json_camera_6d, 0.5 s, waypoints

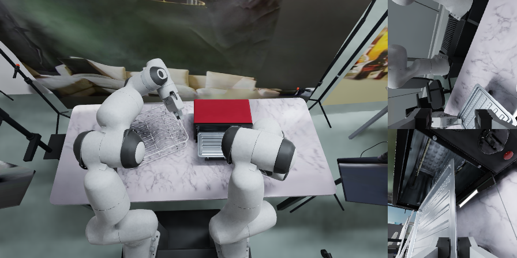R 235 130 1232, -69 -29 66, 52 43 74, 8. L -68 -57 1080, 42 89 18, -31 -5 95, 40. Camera 1241, 0 -50 -87
{"right": {"position": [0.235, 0.130, 1.232], "rotation": [0.497, -0.856, 0.144, 0.524, 0.428, 0.736], "gripper": 0.008}, "left": {"position": [-0.068, -0.057, 1.080], "rotation": [-0.855, 0.451, -0.256, -0.309, -0.046, 0.950], "gripper": 0.040}}

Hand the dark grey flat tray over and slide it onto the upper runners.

{"right": {"position": [0.236, 0.121, 1.241], "rotation": [0.496, -0.855, 0.151, 0.521, 0.433, 0.736], "gripper": 0.000}, "left": {"position": [-0.067, -0.058, 1.080], "rotation": [-0.858, 0.447, -0.255, -0.309, -0.053, 0.949], "gripper": 0.040}}
